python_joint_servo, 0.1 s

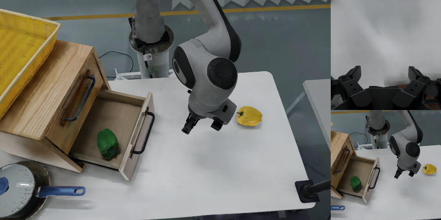R joints -26 28 30 -104 -18 116 -75, 598 -2 162, -18 -5 -98, 66 -75 -8, 85. Camera 915 -188 884, -46 13 -88, 30 95 -2
arm.servo_j([-0.458, 0.484, 0.530, -1.813, -0.311, 2.032, -1.306])
arm.gripper.move(0.085)

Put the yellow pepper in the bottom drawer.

arm.servo_j([-0.382, 0.512, 0.558, -1.806, -0.328, 2.065, -1.250])
